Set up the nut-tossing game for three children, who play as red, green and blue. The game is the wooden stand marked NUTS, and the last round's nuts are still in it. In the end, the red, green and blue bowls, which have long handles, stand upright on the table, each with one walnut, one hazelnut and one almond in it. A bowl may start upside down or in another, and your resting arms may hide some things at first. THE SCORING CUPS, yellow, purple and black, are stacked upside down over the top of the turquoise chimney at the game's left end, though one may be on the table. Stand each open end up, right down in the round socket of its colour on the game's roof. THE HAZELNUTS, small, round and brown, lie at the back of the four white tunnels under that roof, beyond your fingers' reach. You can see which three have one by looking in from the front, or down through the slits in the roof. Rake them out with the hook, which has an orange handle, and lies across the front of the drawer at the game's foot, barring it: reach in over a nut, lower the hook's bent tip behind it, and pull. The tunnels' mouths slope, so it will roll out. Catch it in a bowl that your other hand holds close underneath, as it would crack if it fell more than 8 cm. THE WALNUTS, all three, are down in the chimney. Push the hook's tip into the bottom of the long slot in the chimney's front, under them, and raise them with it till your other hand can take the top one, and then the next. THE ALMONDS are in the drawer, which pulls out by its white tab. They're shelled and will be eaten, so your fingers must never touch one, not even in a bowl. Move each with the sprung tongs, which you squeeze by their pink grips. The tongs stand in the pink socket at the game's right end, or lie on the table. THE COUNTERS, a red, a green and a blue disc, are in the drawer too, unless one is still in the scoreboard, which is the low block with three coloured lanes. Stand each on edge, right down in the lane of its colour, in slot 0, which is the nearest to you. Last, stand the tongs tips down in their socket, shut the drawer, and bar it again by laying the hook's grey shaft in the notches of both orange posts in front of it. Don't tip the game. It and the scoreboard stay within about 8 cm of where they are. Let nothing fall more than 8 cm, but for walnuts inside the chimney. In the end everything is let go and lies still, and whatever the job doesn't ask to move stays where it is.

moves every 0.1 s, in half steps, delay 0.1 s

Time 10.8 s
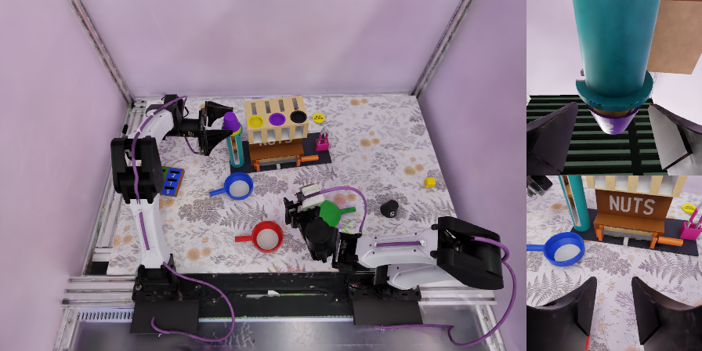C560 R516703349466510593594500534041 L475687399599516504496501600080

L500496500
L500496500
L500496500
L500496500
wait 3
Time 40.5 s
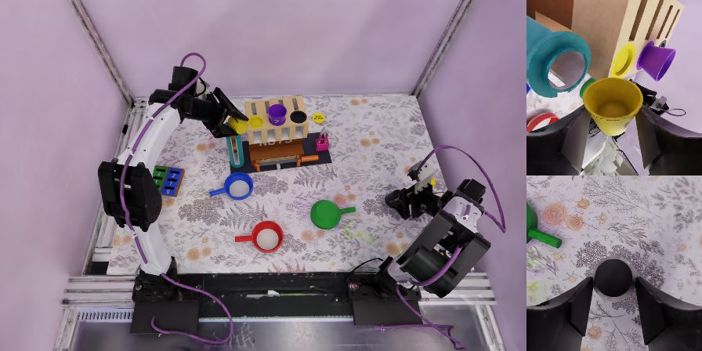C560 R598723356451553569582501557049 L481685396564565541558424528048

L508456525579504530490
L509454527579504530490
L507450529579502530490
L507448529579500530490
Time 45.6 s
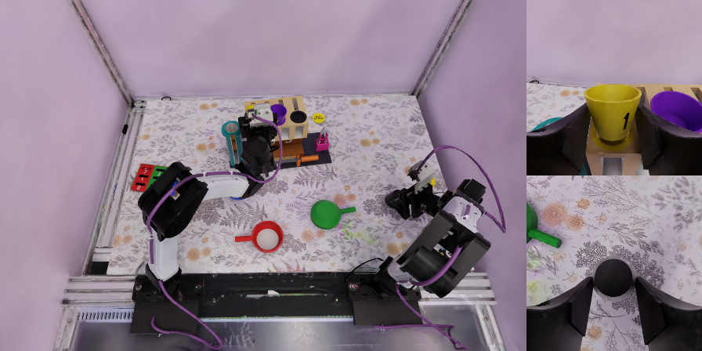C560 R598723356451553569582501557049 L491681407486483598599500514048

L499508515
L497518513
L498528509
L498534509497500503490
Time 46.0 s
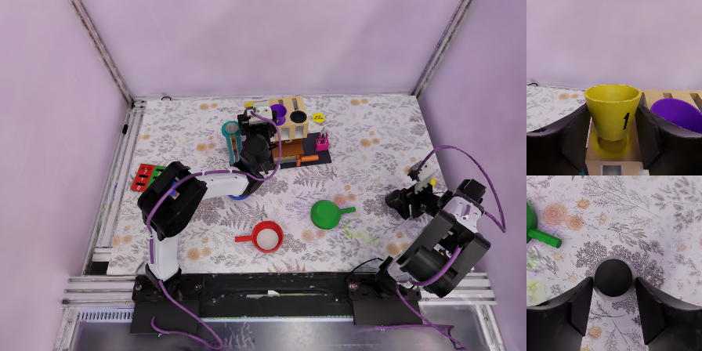C560 R598723356451553569582501557049 L490680408487482598599499513048

L498530507
L497524505
L497518503
L495516503
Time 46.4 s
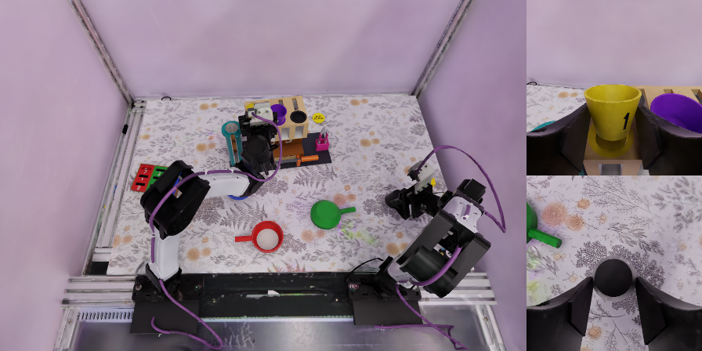C560 R598723356451553569582501557049 L491681408487482598599500513048

L497518503
L495518503
L497518503
L496516501
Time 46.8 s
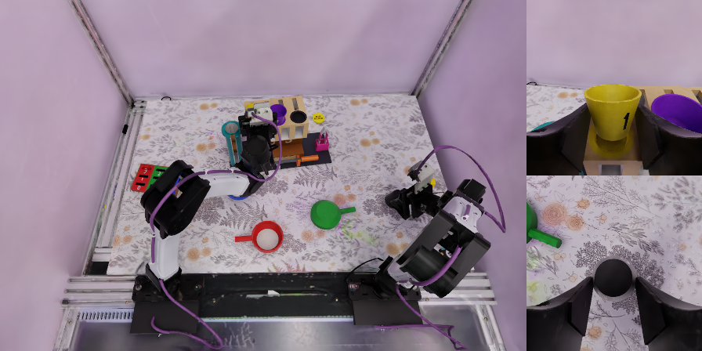C560 R598723356451553569582501557049 L490682409487482598599500514048

L498512500
L500508498
L500508498
L500508498
L500508498
L500506498
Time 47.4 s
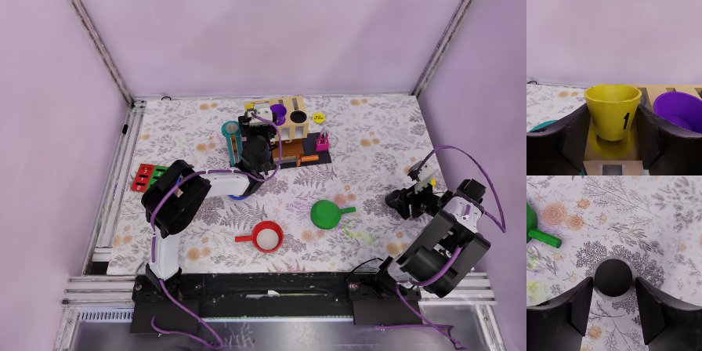C560 R598723356451553569582501557049 L490683409487483598599500514048

hold
hold
hold
hold
L500500500500500500514
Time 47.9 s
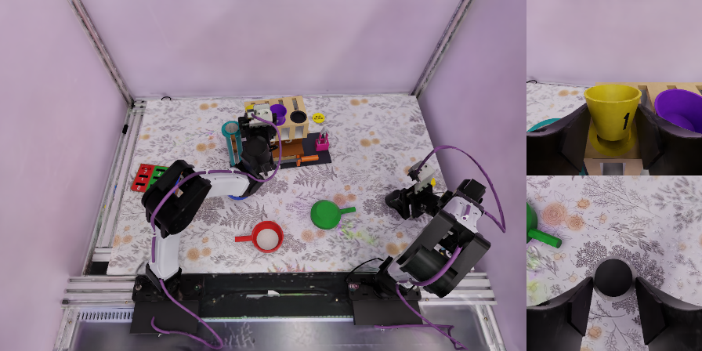C560 R598723356451553569582501557049 L490684409487483598599500514048

L500500500500500500508
L500500500500500500506
hold
hold
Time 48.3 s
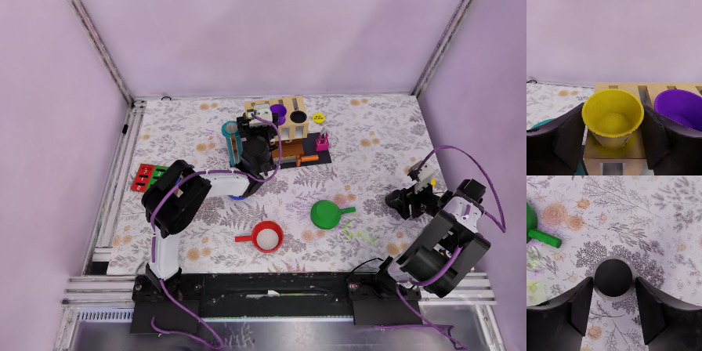C560 R598723356451553569582501557049 L490683409487483598599500514056

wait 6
L499500471498498499500
L501498444498496499500
L512498421495504497524
L521492410491514498524
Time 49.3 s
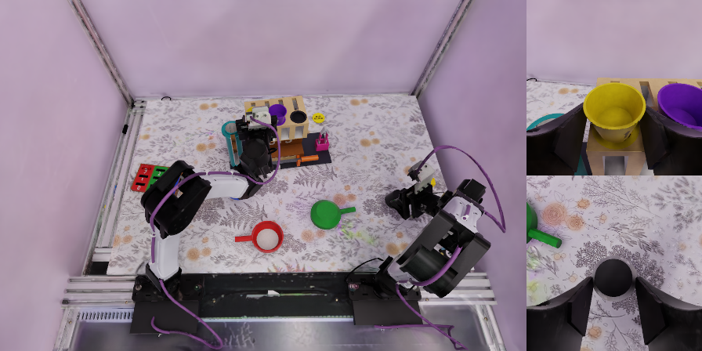C560 R598723356451553569582501557049 L490685404487484598599499513061

L505478427486526493518
L481464449481532488500
L466458469475536481500
L462462480470536479500
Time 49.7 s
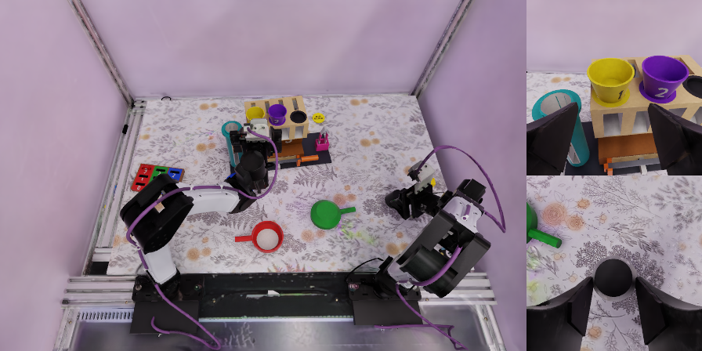C560 R598723356451553569582501557049 L489681395500491600600495499079

L470486485460536479500
L479512482452536481500
R478480495496506501490 L486522483451534483500
R456460490493510504490 L490508484456528480500
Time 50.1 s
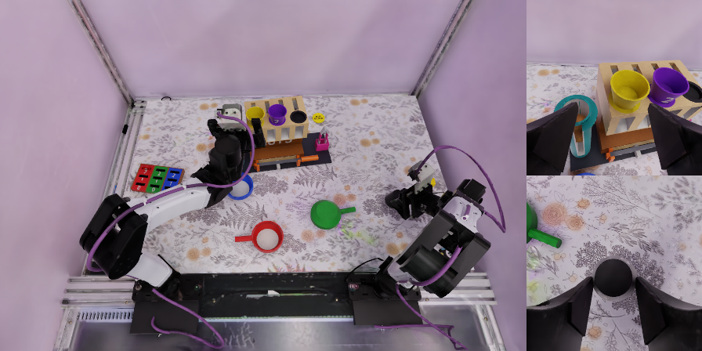C560 R597723356451553569582502557049 L481680394514507599598484488079

R445448485490516502490 L495486487464524478500
R434444481491516504490 L495472489470520477500
R433456479487520507490 L493466489471516476500
R436464481486520510490 L489464490473514476500
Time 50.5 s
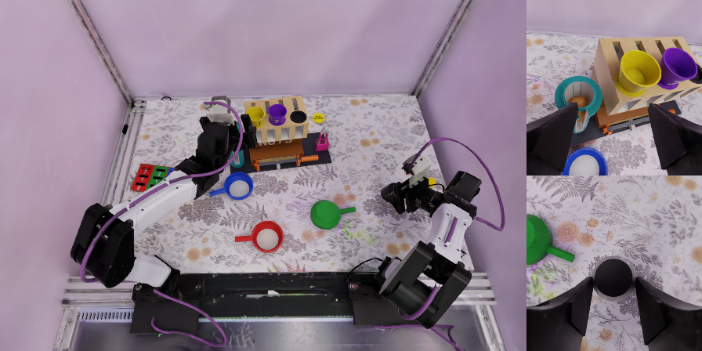C560 R589711356455552573584496554049 L479682394523524594595472484079

R434468483488520509490 L489462490475512475500
R437466485490522509490 L487460491475510475500
R437464489492522508490 L489456490475510475500
R461478493491522506490 L494456491485508479500
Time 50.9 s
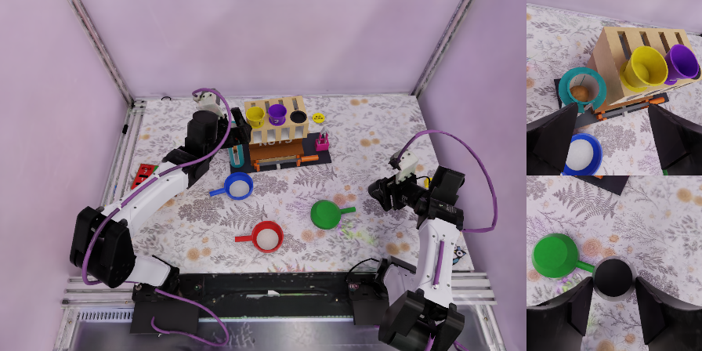C560 R577703354455551573585498553049 L476683394529535589591462485079

R465474500493524506490 L496460493485508479500
R464464505497526505490 L494470493481506480500
R446450507501522504490 L491466496478506477500
R464446513507522502490 L492464502483504481500
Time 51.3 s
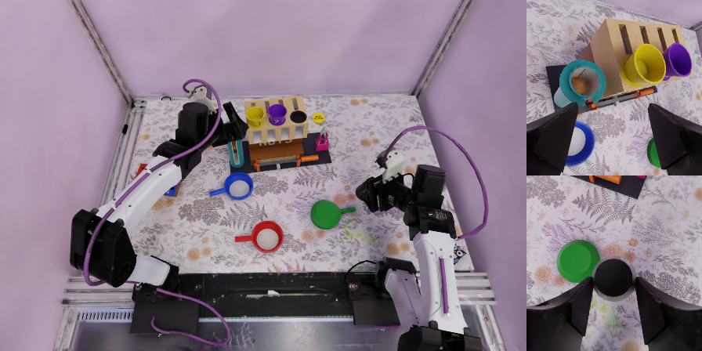C560 R567701351455554571586504551049 L474681393535541584587452488079

R469438518511526502490 L494474499481504482500
R466438523513530501490 L495480497479504480500
R448432523513526503490 L492476500476504479500
R463440526513526503490 L492474500481502482500
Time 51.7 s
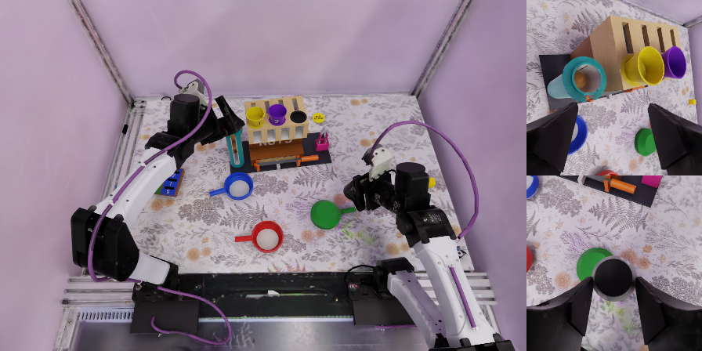C560 R555695349454553571585504552049 L472681394539548578581442495079

R467440535514532505490 L494472499481504482500
R462438538516532506490 L495474497481504480500
R441430535518528508490 L492474500476502479500
R455434536519526510490 L494474499484502483500
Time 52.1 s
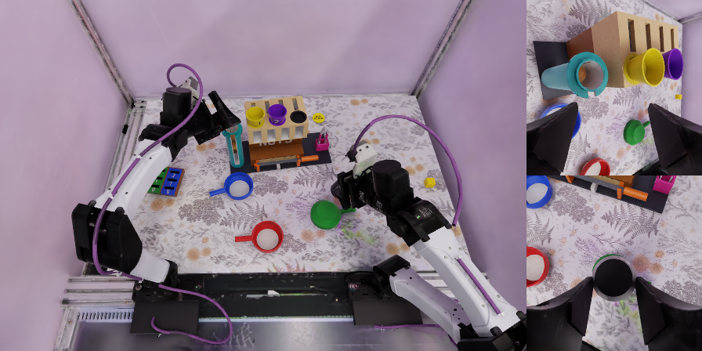C560 R546691349457555572587504549049 L470681394544553573576435502079

R457432542519530510490 L496476499481502482500
R451432543519530512490 L495476497481502480500
R432428541519526512490 L490474502476500477500
R447432536520522514490 L492476502483500481500
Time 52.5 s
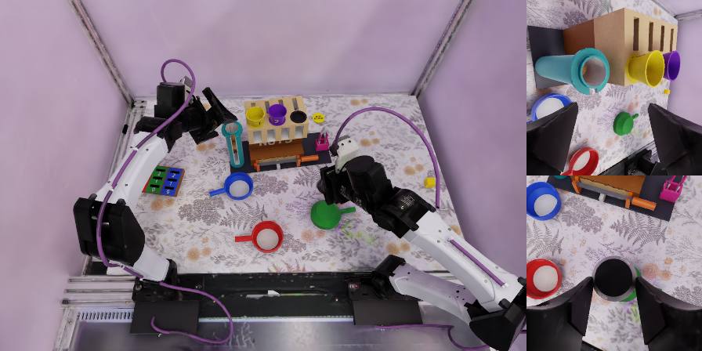C560 R536688351461555574589502546049 L468681395548557567570429510079

R450438541519524512490 L494476499481500482500
R446438542519524512490 L495476495481502480500
R424434543519520512490 L492472500478500477500
R442442539519518512490 L492474500483500481500
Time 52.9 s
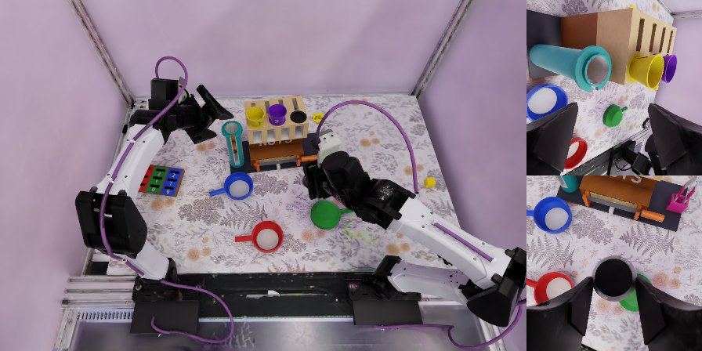C560 R528686354464555575590501543049 L466681395552559562564425518079

R445446542518518514490 L495476497481500482500
R441446543518518514490 L497478497481500480500
R419440549518516514490 L494476501478500477500
R434448541515514513490 L494476499483500481500
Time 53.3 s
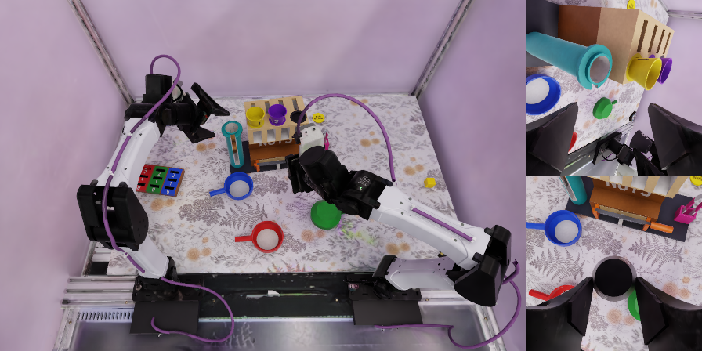C560 R516683358465554577591500541049 L464682396556561556556422529079

R437454544515516513490 L494478499481500482500
R440454550515516513490 L495476497479500480500
R424452558515516513490 L494474499476498477500
R442458547515514513490 L494476499481498482500
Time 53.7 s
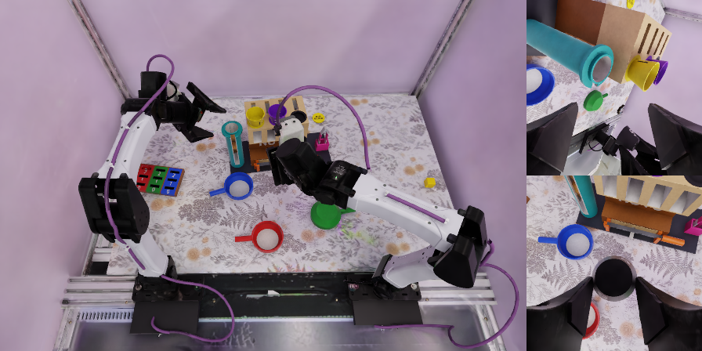C560 R505682364466553578592501540049 L463682397560562550548422539079

R444464551515514511490 L495480495479498480500
R445464555515514511490 L495478495478498479500
R431458564515516511490 L493476498477498475500
R427468571515516509490 L490478500475496473500
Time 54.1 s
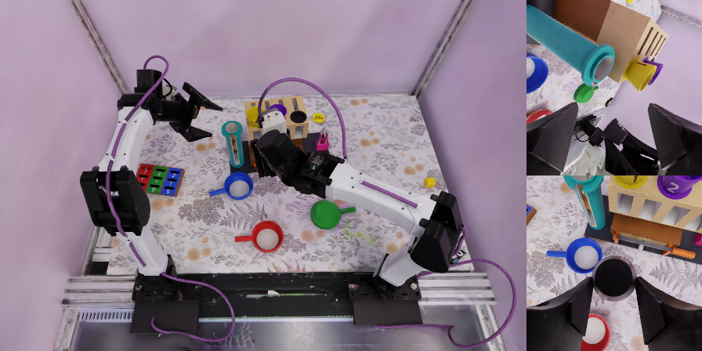C560 R496682370467553578592501539049 L461682398564562545540423549079

R431476572512514507490 L491478498472496472500
R438478573512514505490 L494476499472496472500
R445478579512514507490 L494474499472496472500
R450480582512516507490 L493476498472496470500
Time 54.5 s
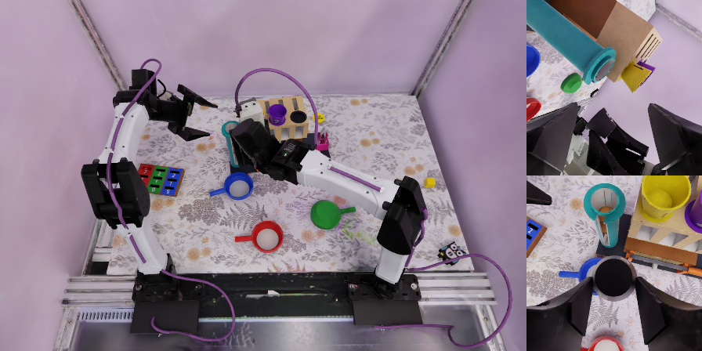C560 R482683378467552579592501538049 L459683399569560540529426561079

R457484587512516505490 L493476498472496470500
R461486592512516505490 L491476498470496468500
R463490592511516503490 L492474500467494467500
R472490577511516503490 L494474499472496470500
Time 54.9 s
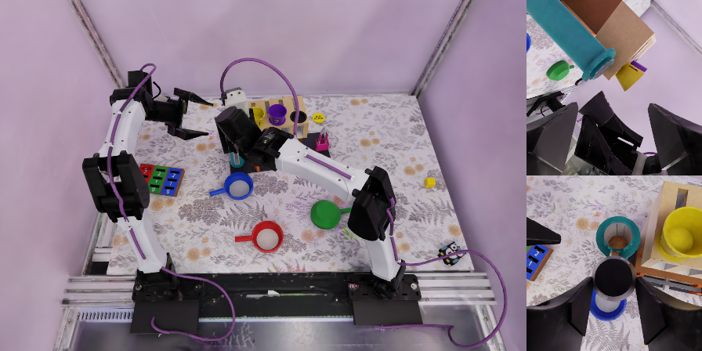C560 R474685391468550581594503535049 L456684400575557535518433572079

R484492570511516503490 L494474499467494467500
R497492565511516503490 L492474502466492463500
R508484550511516503490 L489474505461492458500
R511476538511514503490 L485476506458490455500
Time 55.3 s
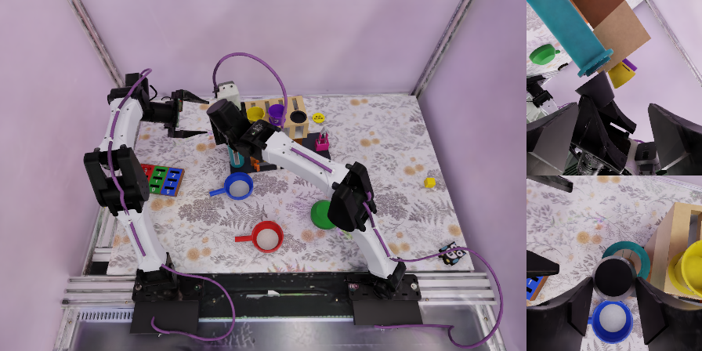C560 R469688399470549582595504532049 L455685401581551530506443582079

R514474523511512502490 L485474508458490455500
R510470516511510503490 L487472507458490453500
R510472516511510503490 L489470507459490452500
R510472516511510503490 L488468511459488450500
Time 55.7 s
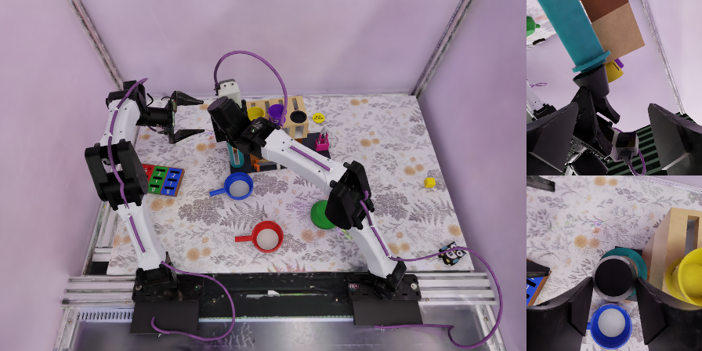C560 R470688400471549582595503532049 L452686404587541526491461592079

R508474517511510503490 L493468506470492462500
R506474515509508504490 L491470506470492462500
R503476512507506504490 L493476506473494463500
R499482506505504503490 L492482508471492464500
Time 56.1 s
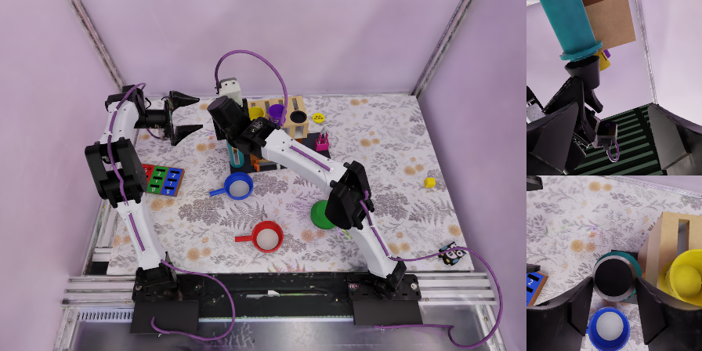C560 R471685401474546585596503528049 L451684405591532526482475595079

R499494504 L490490509470492462500
R500504500 L487492507468492462500
R500510498 L486490510471492464500
R498512499 L489484507479496472500
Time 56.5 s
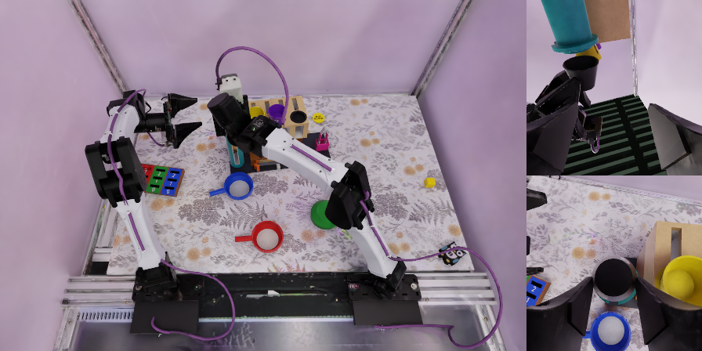C560 R471683402475544586596503527049 L449685407594523527475490596079

R498512499 L493484504487498479500
R500512498 L498480500492500483500
R500510498 L498480499495500487500
R500506498 L499484496495500489500
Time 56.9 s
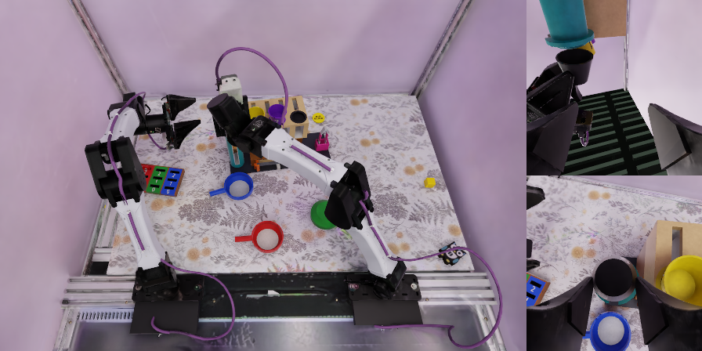C560 R471684402475545586596503527049 L449685408594520527473496596079

R500504498 L499484494495500489500
R500504498 L501486494496500491500
R500504498 L499488496499500494500
R500504498 L499488496
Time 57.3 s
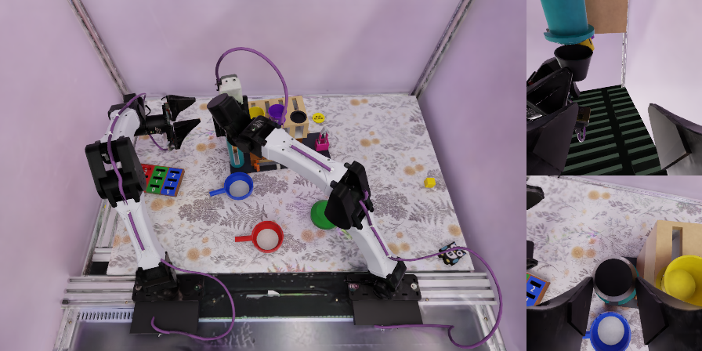C560 R471684402475545586596503527049 L449684407595517527473499596079

R500504498 L499488496
R500504498 L500490498
R500504498 L501492498
R500504498 L501492498
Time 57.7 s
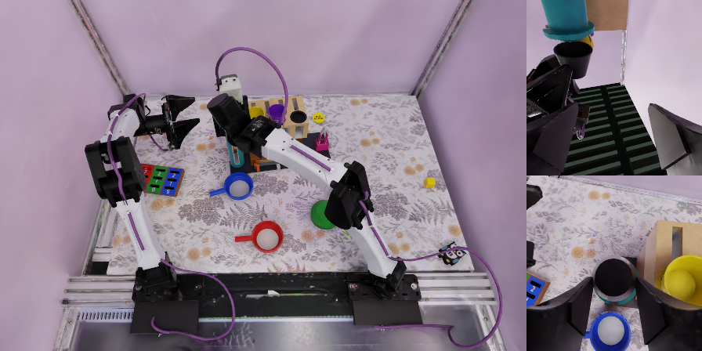C560 R471684402475545586596503527049 L449684407595516527473500596079

R500504498 L501492498
R500504498 L501492498
R500504498 L501494498
L501494498
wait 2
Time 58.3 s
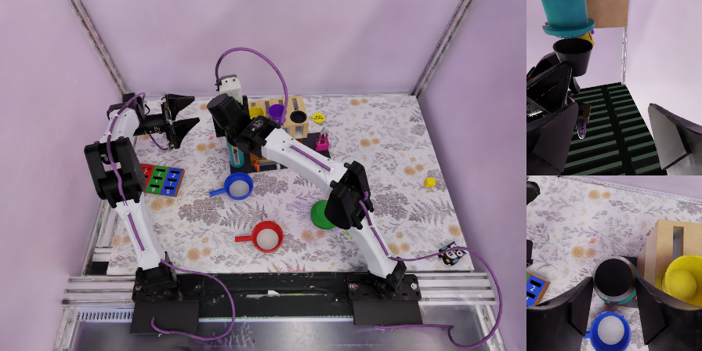C560 R471684402475545586596503527049 L449683407595516527473499596079

L500504500
L500504500
L500504500
L500504500
L500504500
L500504500
L500504500
R502510501 L500504500
R502516501497500497490 L500504500
R502522501 L500504502
R501518504 L500504502
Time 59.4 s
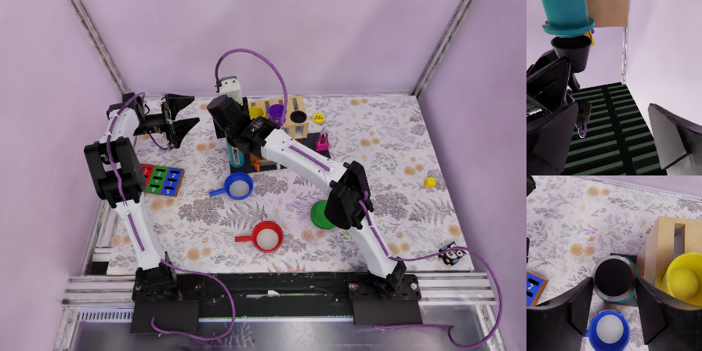C560 R471686402475546585596502527049 L449683407595516527473498596079

R503518503497500497490 L500504502
R501520504 L500504502
R501520504
R501516504
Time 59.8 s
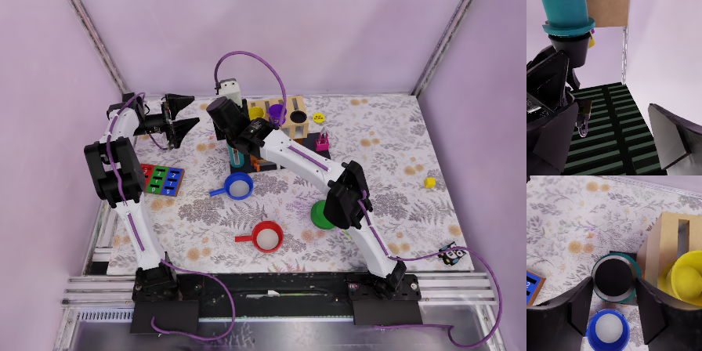C560 R471689402475548584596501527049 L449683407595516527473498596079

R503510503
R501504504
R501504504
hold
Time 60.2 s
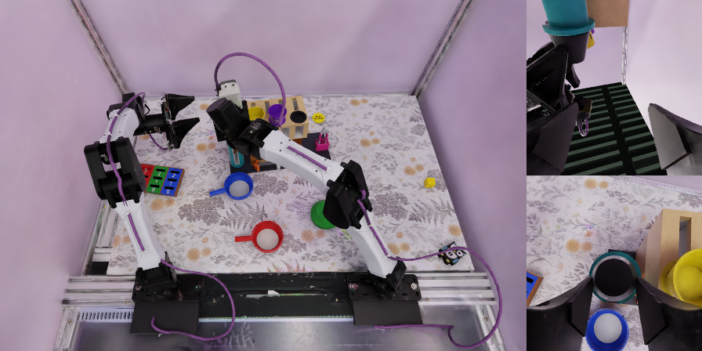C560 R471690402476548584596500527049 L449683407595516527473498596079

R501502504
hold
hold
hold
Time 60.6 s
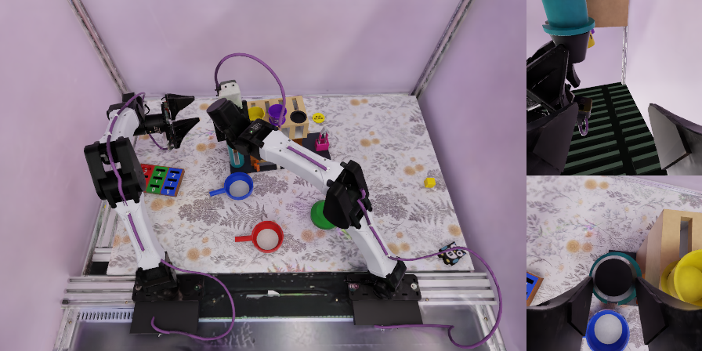C560 R471690402476548584596501527049 L449683407595516527473499596079

hold
hold
hold
R502502500500500498514
R502500500500500498511
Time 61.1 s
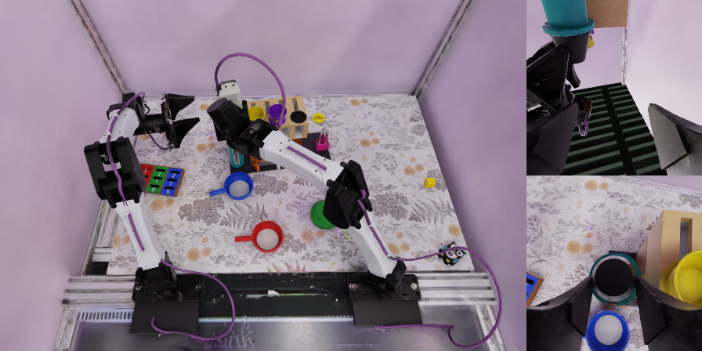C560 R471690402476548584596501527049 L449683407595516527473498596079

R502500500500500498509
R500496498
R500496498
R500496498
R500496498
R500496498
R500496498
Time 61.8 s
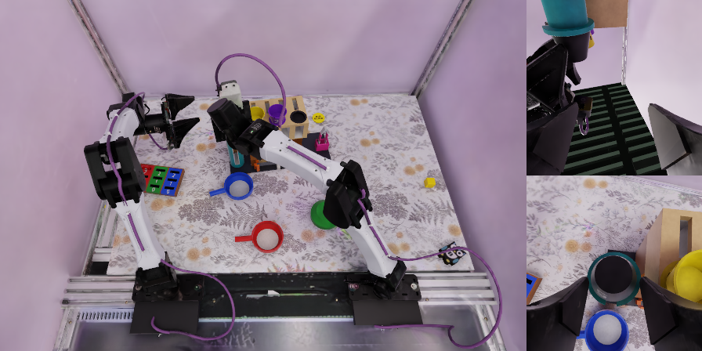C560 R472691402476548584596501527060 L449683407595516527473498596079

R498494499
R503482477502500501500
R506472455503498503500
R518472440502492501486 L529500491500508500500
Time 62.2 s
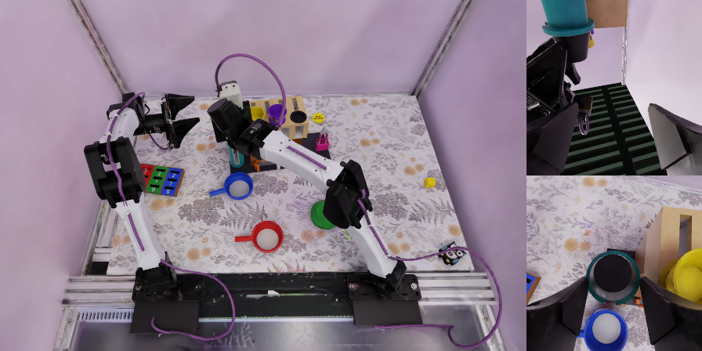C560 R473693402477550583596499527060 L449683407595516527473498596079

R522460429502486501486 L557496482498516499500
R522458431502482501490 L572496476498520499500
R530472445502474500500 L588492474498522499500
R541490457500468498500 L591488476502522500500
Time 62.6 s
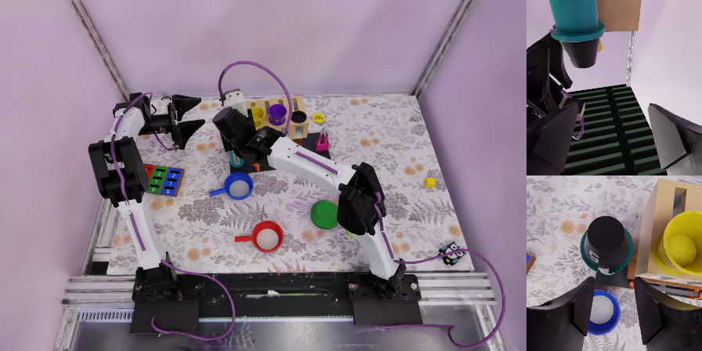C560 R477691392474552581594497533046 L457683404597516519481500598079

R541498467499466496500 L576486481502518500500
R547498472499462496500 L573488480504518499500
R554498478501460498500 L575490479506520499500
R550498475501464498500 L566490482506518501500
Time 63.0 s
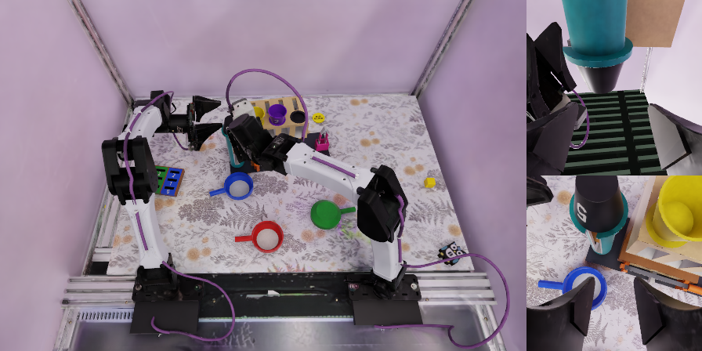C560 R487697386465559573588492547046 L470683401598516509491500600079

R551498471501462498500 L541508490506510499500
R546498470501460498500 L518524498506506499500
R548506470500460498500 L505534503
R556510470499460496500 L497534503
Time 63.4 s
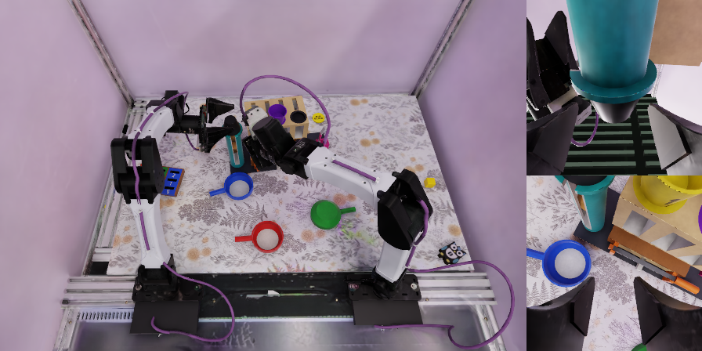C560 R496700381459563566580490559046 L476685399599516503497499600079

R558512469499458496500 L496532501500500500500
R555514466499458496500 L496524501
R556516461497458497500 L496516501
R558520459497456497500 L496512501
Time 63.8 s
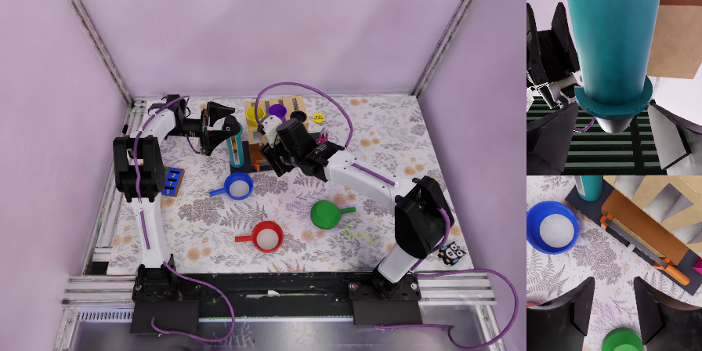C560 R509705377452568555568489572046 L476689399599516503497500600079

R557524457497456495500 L496508501
R563528454496456493500 L497508503
R564532451494454491500 L497506503
R564534449492456492500 L497506503
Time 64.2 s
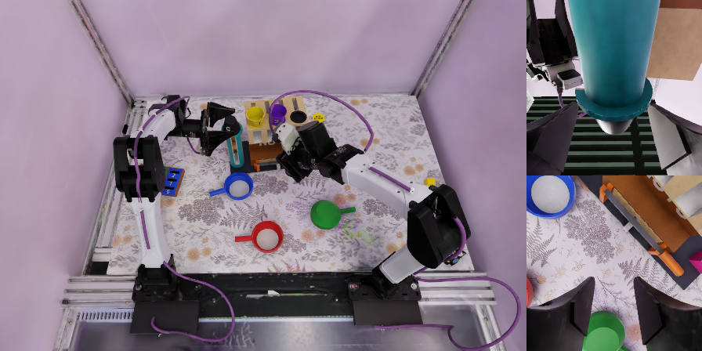C560 R520710373447572545555488583046 L476689399599516503498499600079

R566536449492454492500 L496506501
R567538445491454490500 L496504501
R562538444492454492500 L496502501
R564538441490454492500
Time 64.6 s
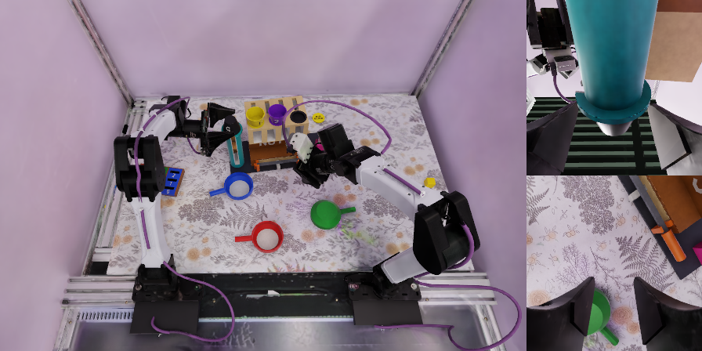C560 R532715368446577533540489591046 L476690399599516503498498600079

R567540438489452490500
R561538440488454493500
R563540439487452491500
R565540439487450491500
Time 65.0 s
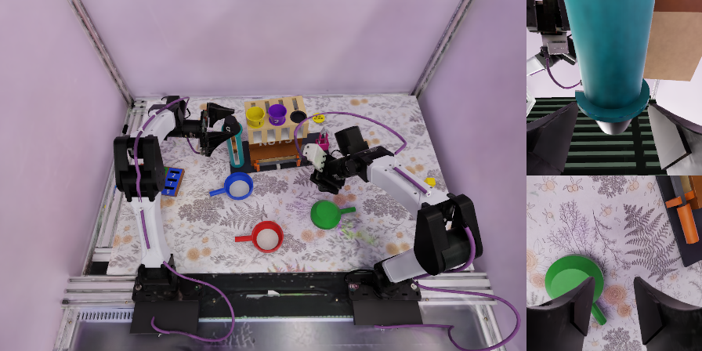C560 R544720364446582522523490597046 L476690399599516503497498600079

R556538441488456493500
R555544439485456491500
R548546437482456492500
R546546437480458495500
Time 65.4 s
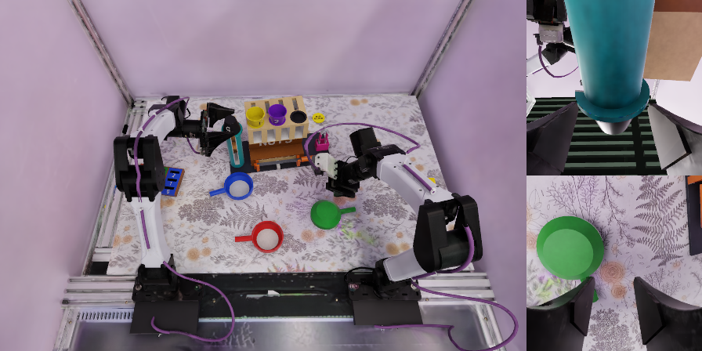C560 R555723360450586511505490599046 L476690399599516503497498600079

R535538442481466497500
R526530448484470500500
R517524453485474499500
R516524457484478502500
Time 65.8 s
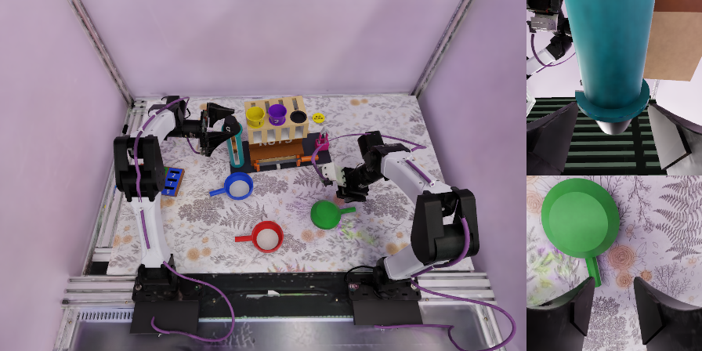C560 R561727357453588502491492599046 L476690399599516503497498600079

R515522459484482502500
R515520459484486500500
R511516462485488499500
R514516464485488499500
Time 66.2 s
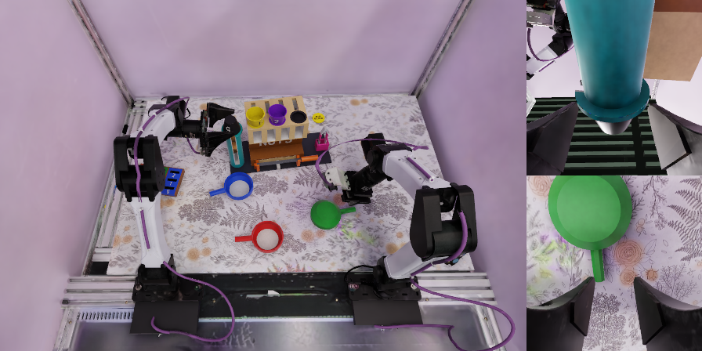C560 R564729356454589497484495599046 L476690399599516503497498600079

R514516464485488499500
R512514466485492499500
R505510468488494501500
R501508471488496501500
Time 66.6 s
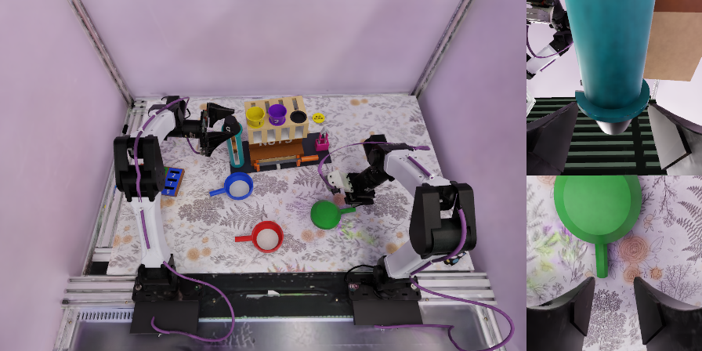C560 R566730355455589495480496598046 L476690399599516503497498600079

R499508471488498503500
R499508471486500503500
R499508471486500503500
R497508472486500503500
